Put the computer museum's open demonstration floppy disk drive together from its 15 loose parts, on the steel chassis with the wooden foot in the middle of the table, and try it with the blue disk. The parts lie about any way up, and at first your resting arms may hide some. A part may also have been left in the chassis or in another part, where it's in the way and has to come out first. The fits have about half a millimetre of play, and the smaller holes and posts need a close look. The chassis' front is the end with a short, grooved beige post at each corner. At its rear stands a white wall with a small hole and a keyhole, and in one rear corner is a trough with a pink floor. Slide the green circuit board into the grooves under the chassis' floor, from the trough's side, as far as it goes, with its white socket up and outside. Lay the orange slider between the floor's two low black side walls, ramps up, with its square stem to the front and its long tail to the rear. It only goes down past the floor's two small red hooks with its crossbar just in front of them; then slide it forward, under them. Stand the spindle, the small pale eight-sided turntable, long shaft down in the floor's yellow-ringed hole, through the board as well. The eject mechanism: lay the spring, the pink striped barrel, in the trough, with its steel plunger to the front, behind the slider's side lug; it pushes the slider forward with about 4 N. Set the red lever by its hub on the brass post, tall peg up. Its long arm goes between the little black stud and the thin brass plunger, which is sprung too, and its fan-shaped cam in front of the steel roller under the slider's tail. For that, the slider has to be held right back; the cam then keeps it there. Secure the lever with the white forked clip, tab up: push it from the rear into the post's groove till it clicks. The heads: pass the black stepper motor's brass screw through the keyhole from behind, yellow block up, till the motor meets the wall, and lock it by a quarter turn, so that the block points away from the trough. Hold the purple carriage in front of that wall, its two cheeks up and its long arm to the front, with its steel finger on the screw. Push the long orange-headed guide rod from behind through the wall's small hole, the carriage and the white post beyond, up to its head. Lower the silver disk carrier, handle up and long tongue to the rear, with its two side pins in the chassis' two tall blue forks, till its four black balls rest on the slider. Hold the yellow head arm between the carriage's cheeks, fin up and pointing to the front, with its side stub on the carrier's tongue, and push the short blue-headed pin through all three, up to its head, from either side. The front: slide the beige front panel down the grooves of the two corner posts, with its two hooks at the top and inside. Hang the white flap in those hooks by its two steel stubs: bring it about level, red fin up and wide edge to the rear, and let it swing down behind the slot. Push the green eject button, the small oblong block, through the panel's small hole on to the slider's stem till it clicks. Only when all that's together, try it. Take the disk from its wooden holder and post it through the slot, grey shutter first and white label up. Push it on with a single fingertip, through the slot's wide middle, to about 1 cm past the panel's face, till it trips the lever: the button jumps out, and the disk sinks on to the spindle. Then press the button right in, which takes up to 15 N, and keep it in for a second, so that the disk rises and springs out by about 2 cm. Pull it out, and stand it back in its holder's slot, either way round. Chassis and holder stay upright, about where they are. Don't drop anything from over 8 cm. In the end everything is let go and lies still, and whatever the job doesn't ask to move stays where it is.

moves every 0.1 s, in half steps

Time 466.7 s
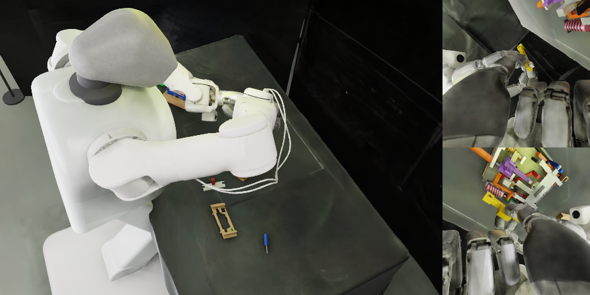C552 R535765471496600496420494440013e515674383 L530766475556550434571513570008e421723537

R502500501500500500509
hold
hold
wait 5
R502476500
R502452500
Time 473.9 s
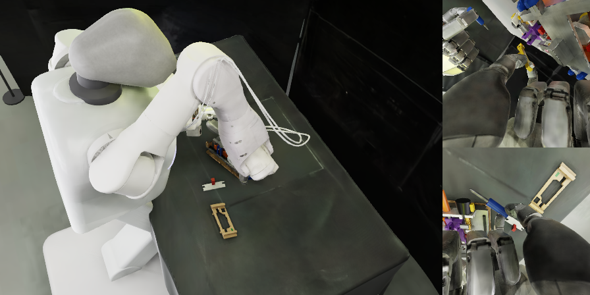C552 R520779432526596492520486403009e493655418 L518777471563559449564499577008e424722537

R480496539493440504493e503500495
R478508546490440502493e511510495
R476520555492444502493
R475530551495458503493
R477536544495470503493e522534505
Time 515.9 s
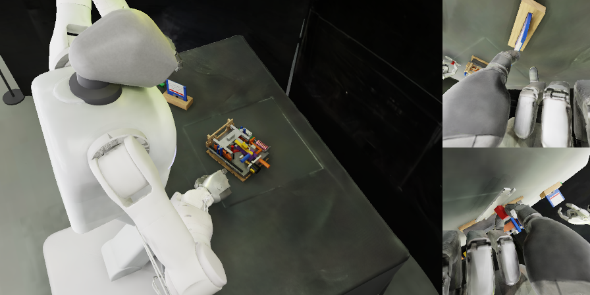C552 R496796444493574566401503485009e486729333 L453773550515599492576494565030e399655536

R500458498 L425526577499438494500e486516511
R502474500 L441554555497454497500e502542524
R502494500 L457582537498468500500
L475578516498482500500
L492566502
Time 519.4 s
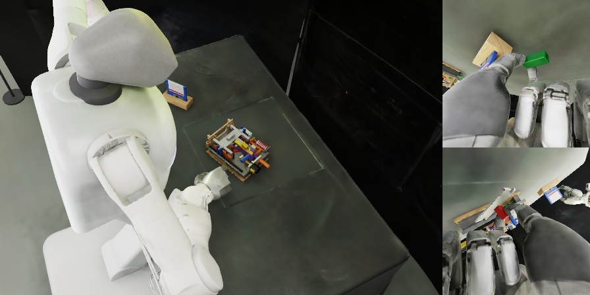C552 R496791444493574566401503485008e484728331 L443794561519598497552493585014e387676545

hold
L510468489496496499490
L518434479491494498490
L528408477491494496490
L531396472489492496490e536396453
R501470512 L538408462478484495490e544406451
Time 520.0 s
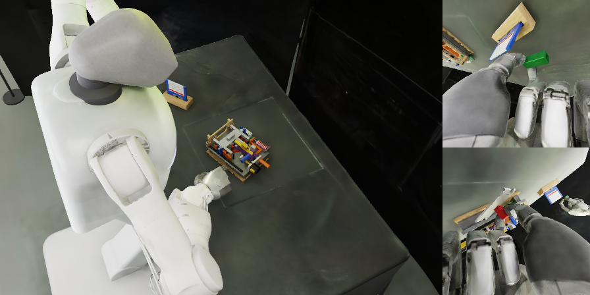C552 R496790445493574566401503485008e484728331 L449773554522597487544502590014e392657537

R504438526500496500494e501492496 L545424455470478493490
R510432541500488500494e507498504 L550462449460470489490
R508436552498484500494 L551498447454466488490e498514511
R510452571500474500494 L552510443452466487490
R513470583500464500494 L551512445452464487490
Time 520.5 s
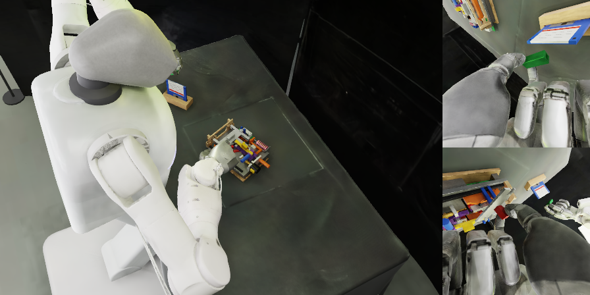C552 R497776457483575564404503471008e488729335 L461767542538585462520532593014e394653535

R514476587500462500494 L551512445450462487490e492546528
R513480589500462500494 L551512445450464487490e502548526
R513488589502464500494 L549514445452466487490
R512494588502466500494 L548514444452464487490
R508514570500478500494 L549512445450462489490e478588528
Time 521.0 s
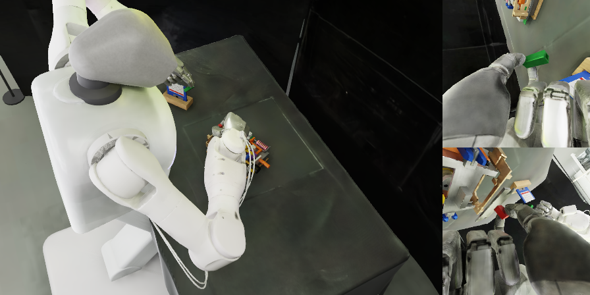C552 R501773481462575554420503439008e498736355 L476771527564556447497571570014e389671543

R506532552500490500494 L547512446450462489490e490586521
R502522526e511502530 L547514446452464487490
R499504506e508492508 L545516448450462487490
L545516446450464489490
L545516444452466489490
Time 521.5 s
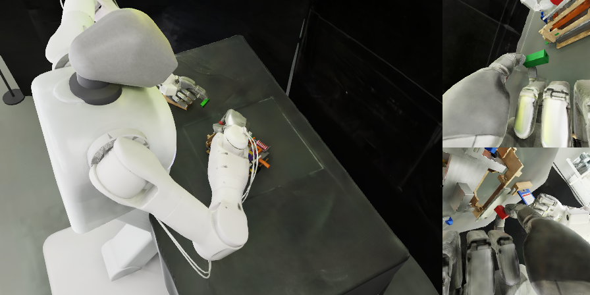C552 R501777487459575552423503436008e500737363 L491774511589519458489597521014e396690548

L539512454463472490490
L531510464472478492490
L516504482485488495490
L503500495e496510501
L500496502e490506500
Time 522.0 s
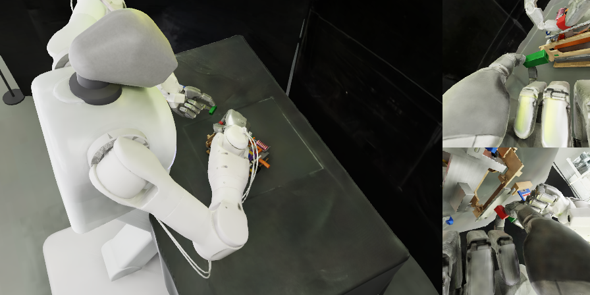C552 R502777487459575552423503436008e500737363 L496776505594509468492600503014e404696548

hold
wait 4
R500502500
R500504502
R500506502
R498506500
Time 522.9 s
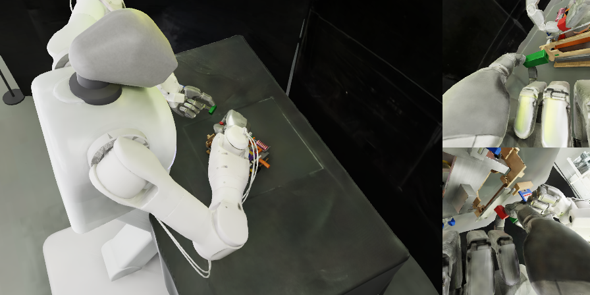C552 R502777487459575552423503436008e500738363 L495775506594509468492600503014e403696548

R498508500500502500494
R500508500
R500506500
R499506502
R498506500
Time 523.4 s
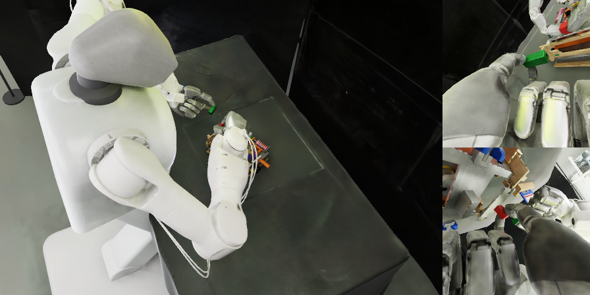C552 R502779488460575552422503437008e500738363 L495775506594509468492600503014e403696548

R498506500
R500508500
R500506500
R498506500
R498506500
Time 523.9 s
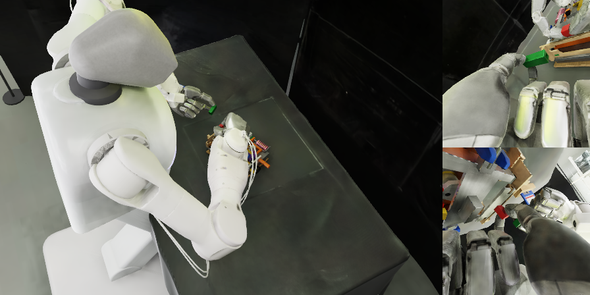C552 R502781488460575552422503437008e499739364 L495775506594509468492600503014e403696548

R498504500
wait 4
R500502500
R500502500501500498494
hold
hold
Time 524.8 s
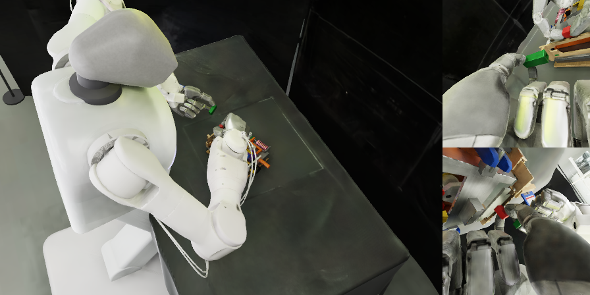C552 R502781488461575553422504437008e499739364 L495775506594509468492600503014e403696548

hold
hold
R500500500500500500520
R500500500500500500520
R500500500500500500513
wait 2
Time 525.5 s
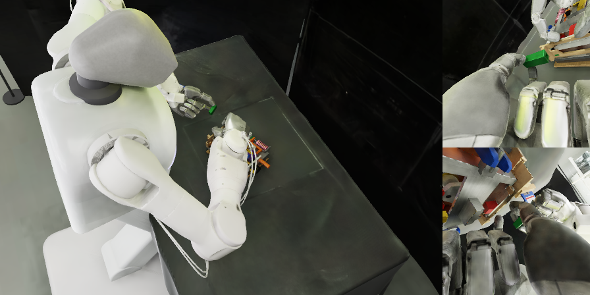C552 R502781488461575553422504437023e499739364 L495775506594509468492600503014e403696548

hold
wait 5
R506482492 L509488494488502511490
R512464483 L516476488476504522490
R527468473495502497500 L524464486471504527490
R538474469492504494500 L525458482466504530490
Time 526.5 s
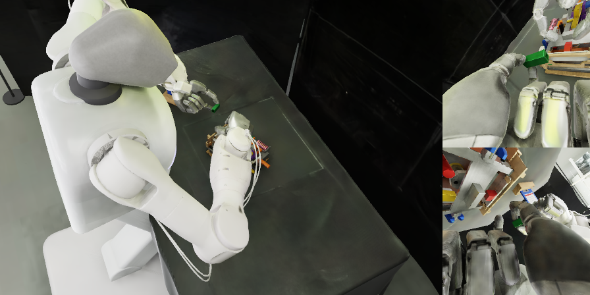C552 R506775483462577552422504437023e501735359 L499770502591519463474595484014e403691548

R558480458488510491500 L526456482464506531490
R574486446483512490500 L528456481465506533490
R579486441483512488500 L526458480465504533490
R579486441483514488500e513450468 L524460480466504532490
R579486441483514488500e514450472 L521468485473504525490
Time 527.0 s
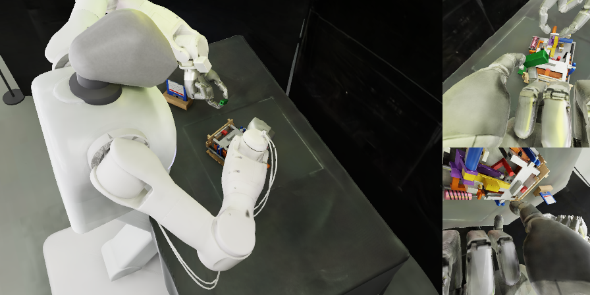C552 R525771469476587542416503446023e503725351 L506759497581531451447573457014e410684546

R582484440482512486500 L518474488480504519490
R581484440483512488500 L507488494490502511490
R581484442483514488500
R579486443483512488500 Le507484496
R575486443483512488500 Le509480494
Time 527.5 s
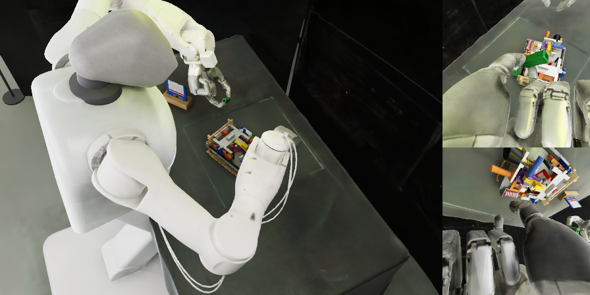C552 R547767453491595529411505455023e504717346 L507757496579532447442566453013e414682545

R559488455486510491500
R546492467490508492500e505476497
R525496482495504495500e503482497
R507496496
hold
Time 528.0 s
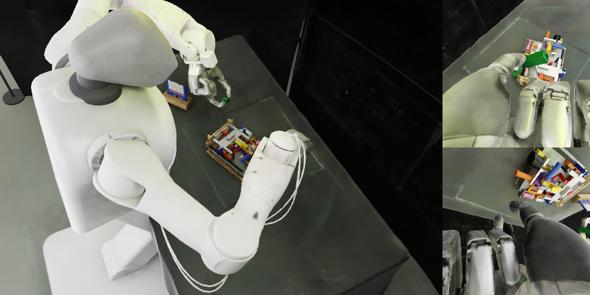C552 R554766447497597523409506459023e505713345 L507757496579532447442566453013e414681545

hold
hold
hold
R476490520516492496500
R450482540531484493500
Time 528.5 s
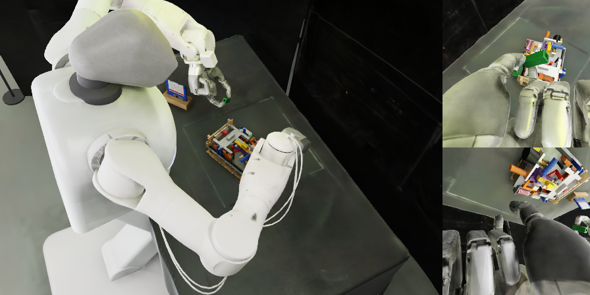C552 R551764450497595531411512456023e504714344 L507757496579532447442566453013e414681545

R432478551539480489500
R421472559544476486500
R418472562548474487500
R418472562548474487500
R416472563546474487500e505522519
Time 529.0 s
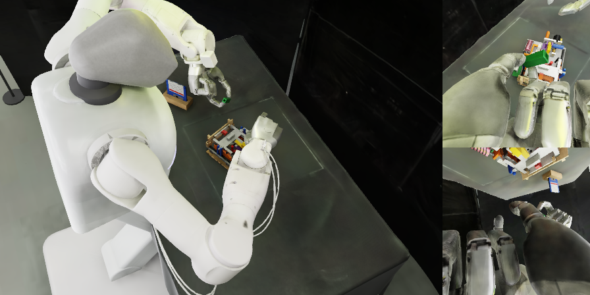C552 R529756467497573568426544449023e501719343 L507757496579532447442566453013e414680545

R416472565546474487500e509526531
R420470564546476487500
R420472562546476487500
R436478550537480489500
R449484538527484492500
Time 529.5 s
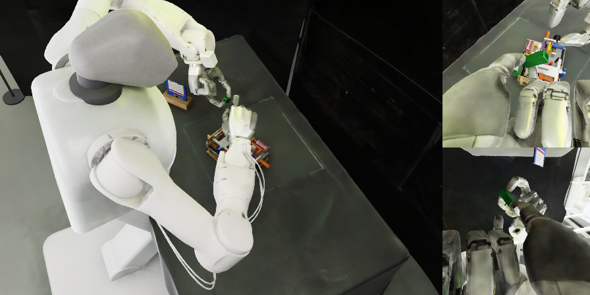C552 R509749482486542590443571458023e502729353 L507757496579532447442566453013e414680545

R474492520516492496500
R493498504
hold
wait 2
R498504511
R495510522
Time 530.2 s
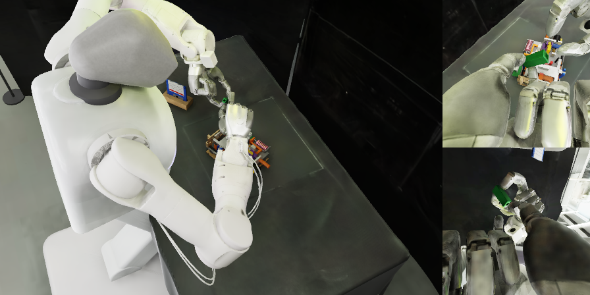C552 R507749486485538591445573460023e502732357 L507757496579532447442566453013e414680545

R494512526502500500500
R494510526
R493510524502498500500
R493510524e489526523
R495506514502500500495e486524511
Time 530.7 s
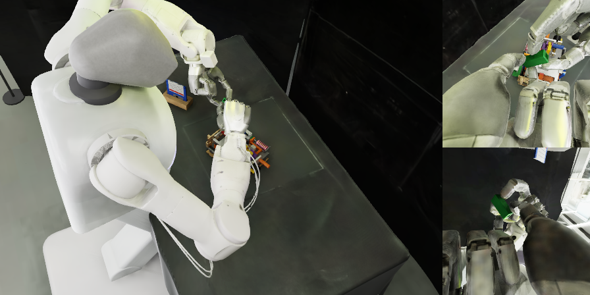C552 R505752492484537592445574461023e501736363 L507757496579532448442566453013e414680545

R497502503500500500495
R500500500500500500493
R500500500500500500494
R502500501500500500484
R502498501500500500486e489512498
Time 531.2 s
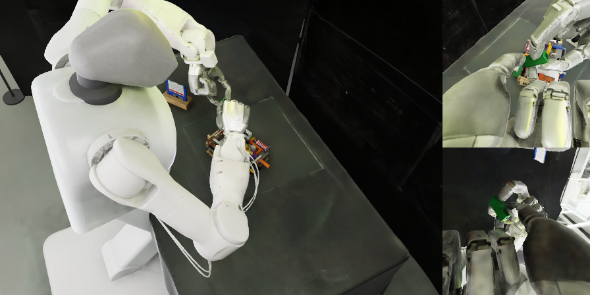C552 R505752492484537592446574461014e500737363 L507757496579532448442567453013e414680545

R502498500500500500488e489512498
R502500500500500502488
R502500500500500500488
hold
hold
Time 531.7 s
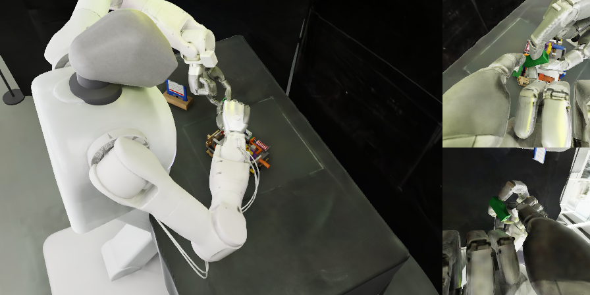C552 R505752492483537591446574460014e499738363 L507757496579532448442566453013e414680545

hold
L500502500500500500515
L500502500500500500515
L500500500500500500510
hold
hold
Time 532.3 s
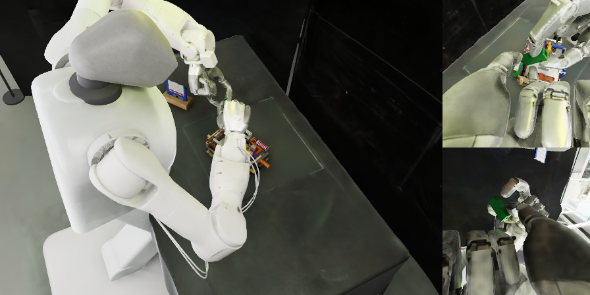C552 R505752492484537592445574461014e499738363 L507757496579532448442566453023e413681545

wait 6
L480492513
L463486525
R502500501495502524490 L463492519489488490500
R504500501490502547490 L466498506479476478500
R504500501488502554490 L472506496471468472500
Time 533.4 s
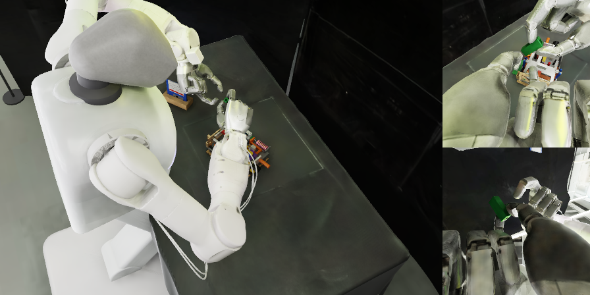C552 R506752492478537590433561459014e499739362 L500755499585521452452567443023e400684547

R504500501486500557490 L479512488466462469500
R504500501485500559490 L481514490471466472500
R504500501485502561490 L484512491476472477500
R506500501487502560490 L490506494487484489500
R506502501487502558490 L498504499
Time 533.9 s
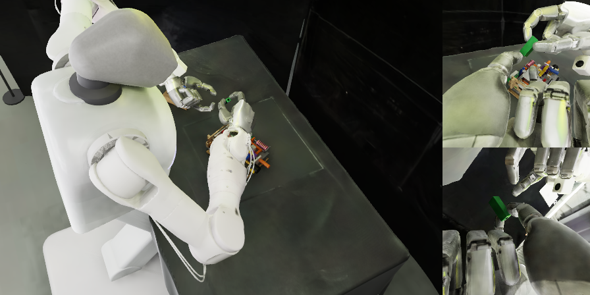C552 R508752493457528586411503455014e498739361 L496757497597491476485558420023e391693547

R504500501485502559490e508490500
R502500501485500559490e511488502
R506500501487502558490
R506500501487502558490
R502500501487500558490
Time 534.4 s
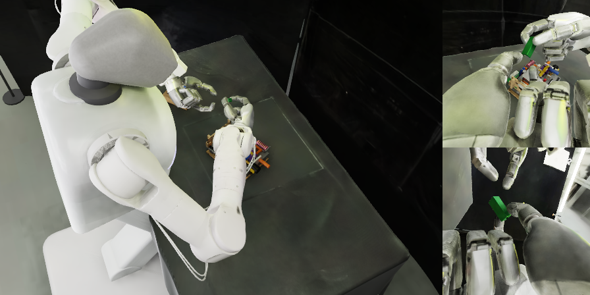C552 R509752493446511584425447459014e499738361 L496757497597491476486558420023e391693548

R505500503487502558490
R505500503488502552490e510490506
R502500501490500543490e515484505
R504500499494500520490
hold
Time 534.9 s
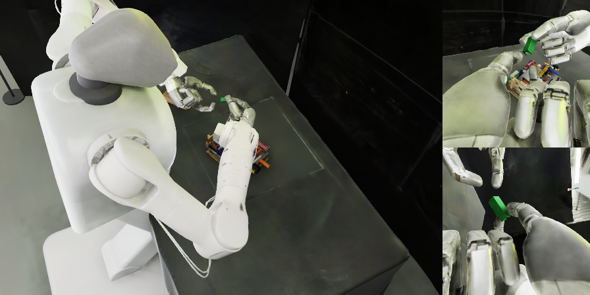C552 R510752493445498584449421465014e500737363 L496757497597491476486558420023e392693548

hold
hold
L512498497498502500500
L523496495496504501500
L525496492497504503500
L525498492499504502500
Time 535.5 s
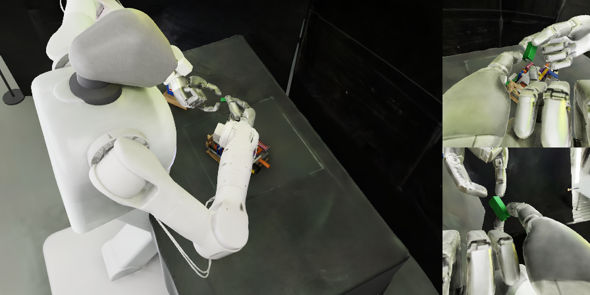C552 R510752493445499584449421465014e500737363 L501756496596491474483556419023e396692548

L525498492498504500500
L525498492496504501500
L515498494498504500492
L503498497500502500492
L498500499500500500492
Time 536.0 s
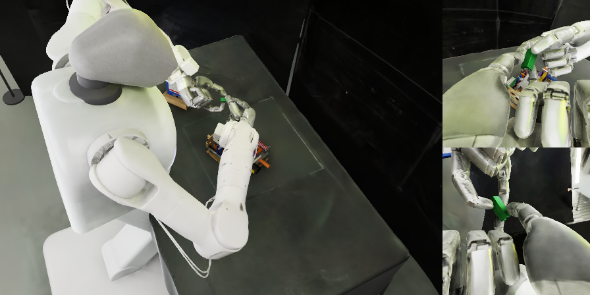C552 R510752493445499584449421465014e500737363 L505756495596491472481555419016e401692548

hold
L500500500500500500487
L500500502500500500489
L500500500500500500492
L500500500500500500492
L500500502500500500492
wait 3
R502500500500500500516
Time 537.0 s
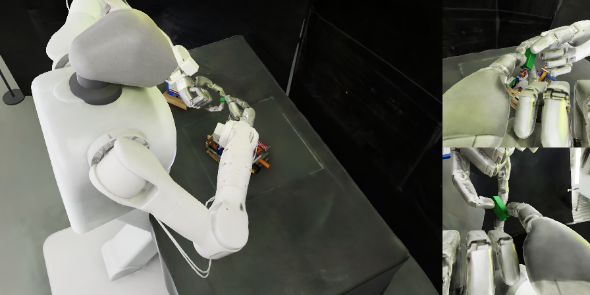C552 R509752493445499583449421465014e500737363 L504756495596491472481555419011e401692548

R502502500500500500516
R502502500500502502510
hold
hold
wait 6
R510500483
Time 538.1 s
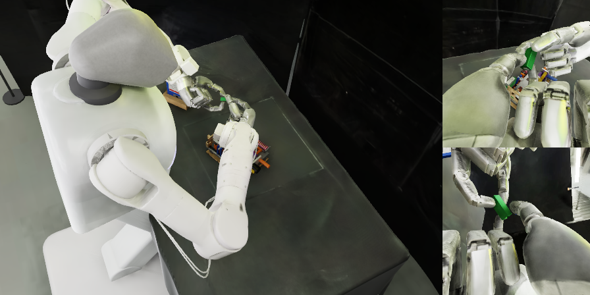C552 R510752493446498584449421465024e500737362 L505756495596491472481555419011e401692548

R521500468
R524510464491494498500 L489522496517502502492
R520518462485486499500e520462481 L476542495536504506492
R514532470475478500500e531454499 L470556495546506504492
R509544475467470498500 L468562495552506502492
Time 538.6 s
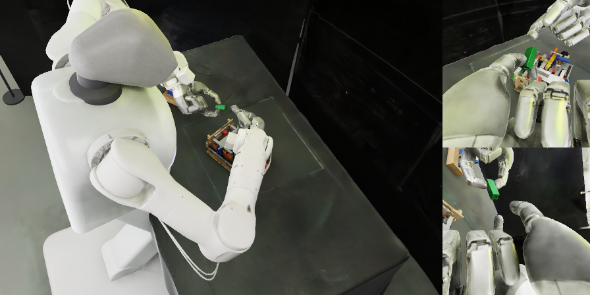C552 R515758484435510575453416471024e505729359 L499766494595502468477575438011e403692548

R505546478464466496500 L466566494553508498492
R504546481464466496500 L465568492552512492492
R503536485469472499500e537446543 L464572488550512486492
R502528489475478500500e539432542 L466572487549512482492
R505512495489488496500 L468568485543514482492
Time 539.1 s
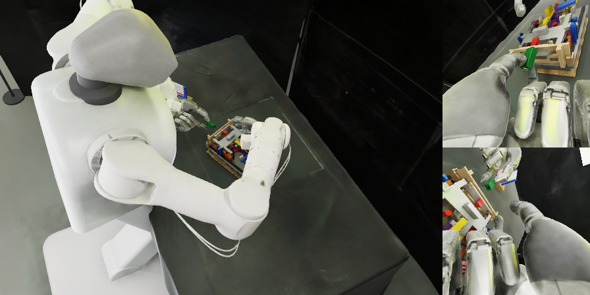C552 R515768479419529550458411483024e513718369 L490784492592509461484597484011e412697546

L469566483538514479492e526562488
L487550480523508484492e514560489
Re512468506 L503534477507504494492
Re512468506 L505516486
R504498501 L501504496
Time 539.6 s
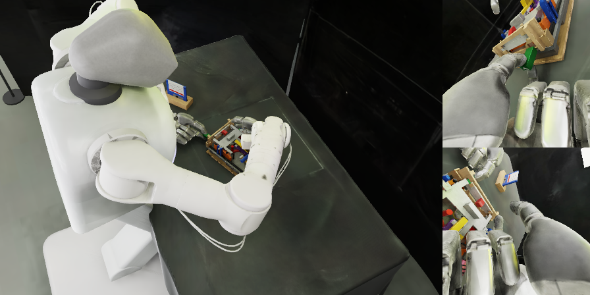C552 R515768479418530549458411483024e514714370 L488794488590506457493600499011e417708544

hold
hold
hold
hold
hold
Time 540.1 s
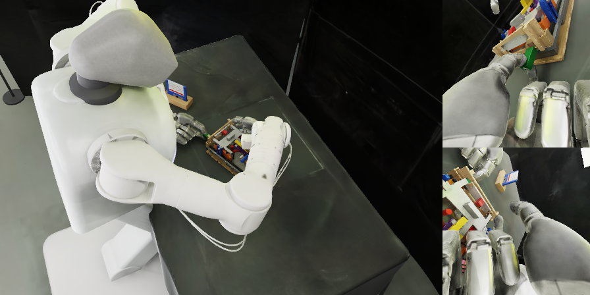C552 R515768479418530549458411483024e514714370 L488794488590506457493600499011e418708544

hold
hold
hold
L501498498
L503498495
L503498495
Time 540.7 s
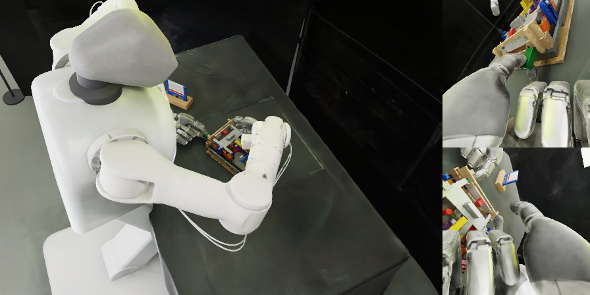C552 R515768479418530550458411483024e514713370 L489794487590506457493600499011e418708544

L503498497e478514503
L503500497e472518504
L501504498
L503500495
L503500495
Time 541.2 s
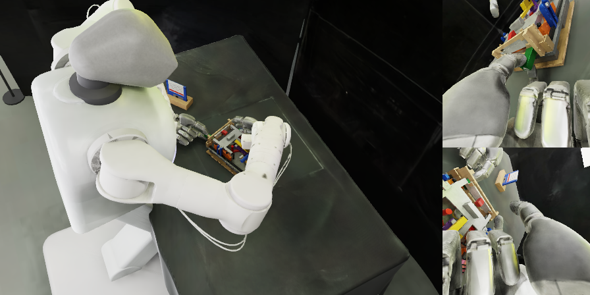C552 R515768479418530550458411483024e514713370 L490793486590506457493600499011e415710544

L505500495e485514499
L504500493e482518500
L501504496
L503502495
L505500495
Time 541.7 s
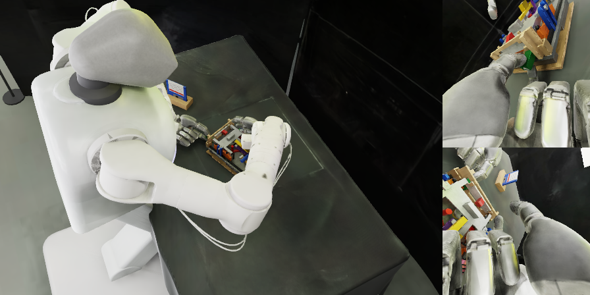C552 R515768479418530550458411483024e514713370 L491793485590506457493600499011e413713544

L505500495e485514499
Le482512500
hold
hold
hold
L500500500498502500514
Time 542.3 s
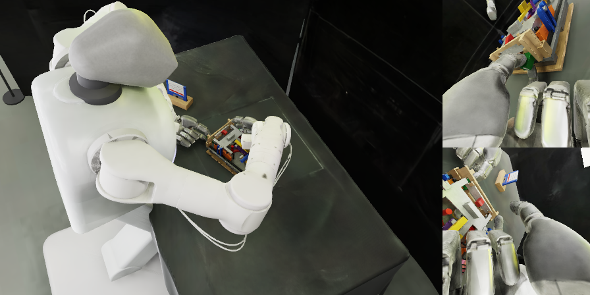C552 R515768479418530550458411483024e514713370 L492793484590506457493600499011e412715543

L500500500498502500512
L500500500500500498507
hold
hold
hold
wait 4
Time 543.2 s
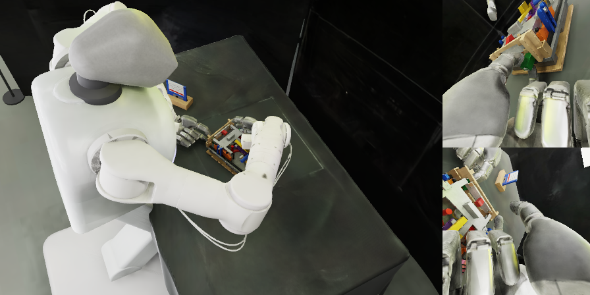C552 R515768479418530550458411483024e514713370 L492793484590505457494600498017e411714544

L478498509500500502500
L457494520
L474478518498506519525
L493464512498512535525
L509466504501510529512e485464508
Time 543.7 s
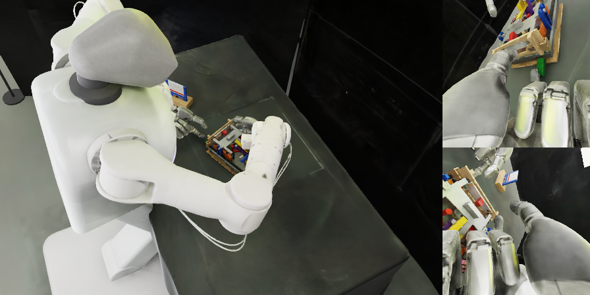C552 R515768479418530550458411483024e514713370 L486788487585520451477597499040e405706546

L518476496501508520500e502484501
L509488496498504511500
L504496499
hold
hold
L501498498
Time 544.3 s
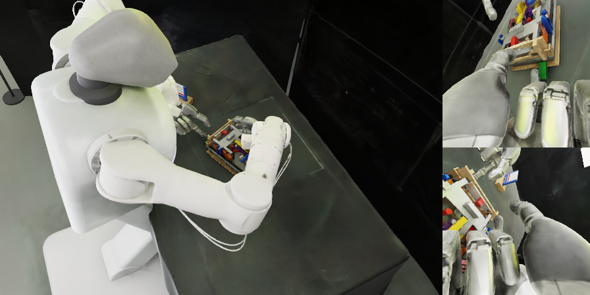C552 R515768479418530550458411483024e514713370 L488786487582525449470595499041e405704547

L504498493
L504498493
L503500497
L503500497
L503500497
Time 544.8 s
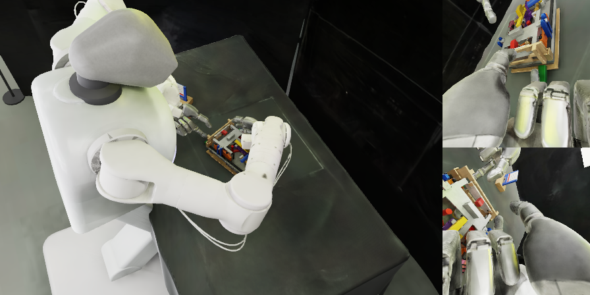C552 R515768479418530550458411483024e514713370 L489786485582525449470595499041e406705547

L503500497
L504500499
L504500499
L503498497
hold
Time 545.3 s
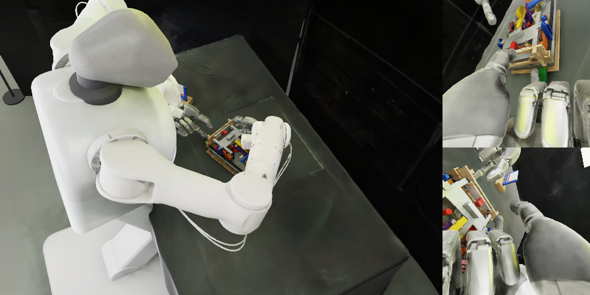C552 R515768479418530550458411483024e514713370 L490786485582525449470595499041e407705546

L501498498
L503498497
L503500497
L503500497
hold
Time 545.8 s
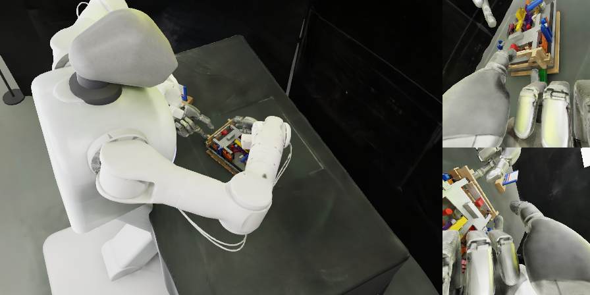C552 R515768479418530550458411483024e514713370 L491785484582525449470595499041e408705546

L504500499
L502502500
L501502498
L503500497
hold
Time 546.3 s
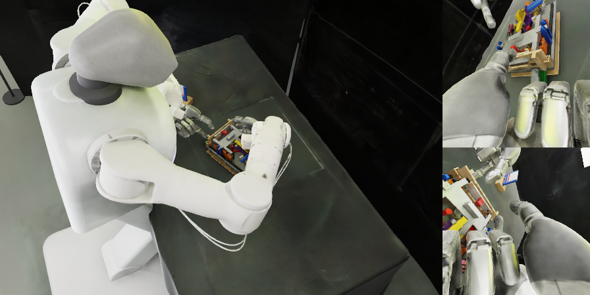C552 R515768479418530550458411483024e514713370 L492785483582525449470595498041e409705546

hold
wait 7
L493500506
L487500513
L483502514
L483504514
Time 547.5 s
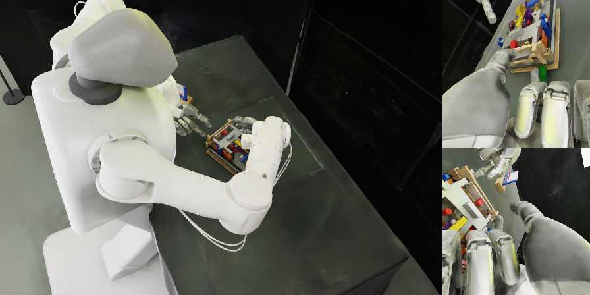C552 R515768479418530550458411483024e514713370 L489786486582525449470595499041e406705547

L492502508
hold
hold
hold
L495494503513516493490
